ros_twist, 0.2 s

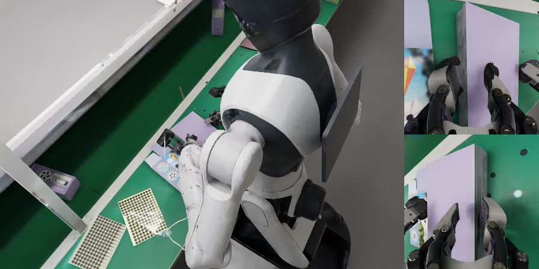R 273 -115 52, 71 31 -63, -16 -80 -58, 31. L 299 24 50, 54 -55 -63, -15 -81 57, 32. Camera -132 579 1148, 30 -47 -83, -84 -54 0

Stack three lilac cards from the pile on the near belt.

right_twist: {linear: {x: 0.006, y: 0.022, z: 0.001}, angular: {x: 0.00, y: 0.00, z: 0.00}}
right_gripper: {position: 0.031}
left_twist: {linear: {x: -0.001, y: -0.011, z: -0.001}, angular: {x: 0.00, y: 0.00, z: 0.00}}
left_gripper: {position: 0.032}
